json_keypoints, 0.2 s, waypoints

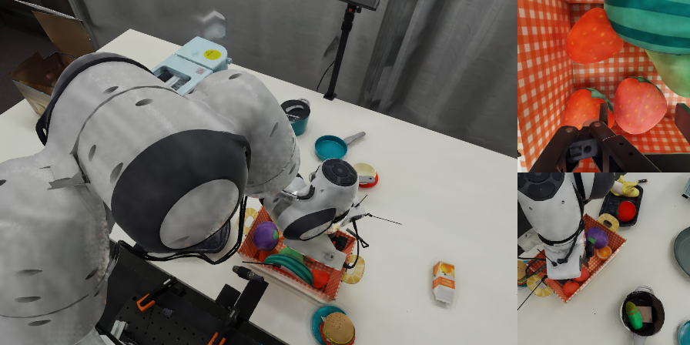R 462 -218 57, 0 1 -100, -1 100 1, 66. Camera 72 -255 871, 53 28 -80, 47 -89 0
{"arm": {"points": [461.5, -218.9, 176.9, 462.4, -260.6, 56.5, 461.1, -175.0, 57.3]}}

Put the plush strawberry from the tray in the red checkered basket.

{"arm": {"points": [459.4, -217.0, 251.4, 460.6, -259.6, 131.3, 459.1, -174.2, 131.4]}}
